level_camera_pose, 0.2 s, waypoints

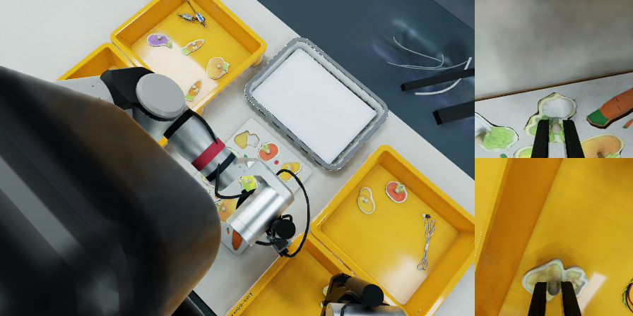R 227 815 -162, 5 100 -2, -36 0 -93, 9. L 46 832 38, 0 100 0, -79 0 -61, 10. Camera 855, 0 98 22, 100 0 0
R557704209505600498464500407009 L511708259500600500421500439010

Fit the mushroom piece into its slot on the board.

R557704209505600498464500407000 L512708260499600500421499439023
